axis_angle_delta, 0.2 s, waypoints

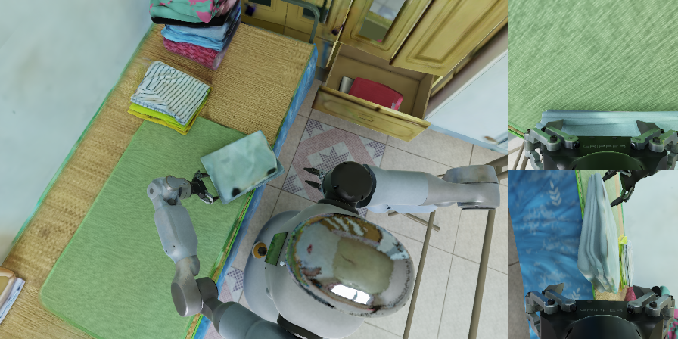R 79 -351 70, 95 -8 -30, 29 -16 94, 99. L 416 -176 19, -36 -43 -83, 77 -64 0, 103. Camera 144 50 1233, 11 -28 -95, -93 -37 0

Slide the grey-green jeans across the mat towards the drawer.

right position: 0.0 0.0 0.0; gripper: 10.0
left position: 0.0 0.0 0.1
